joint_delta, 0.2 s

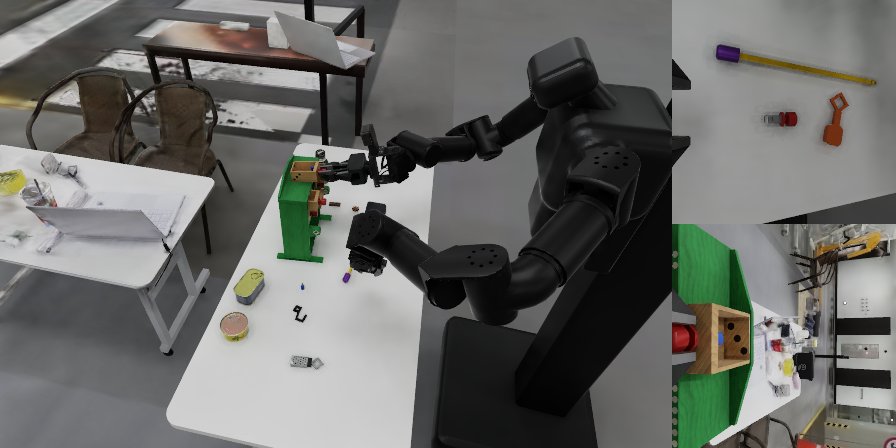R joints -30 -19 43 -102 -45 28 -46, 607 -37 274, 97 10 -23, 11 -99 0, 20. L joints -76 56 -98 -104 33 32 -46, 430 170 132, -1 -42 -91, -100 2 0, 33. Camera 330 950 1042, 17 -70 -69, -97 -24 0

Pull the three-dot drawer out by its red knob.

R496502500506502496503487 L500500500500500500500501
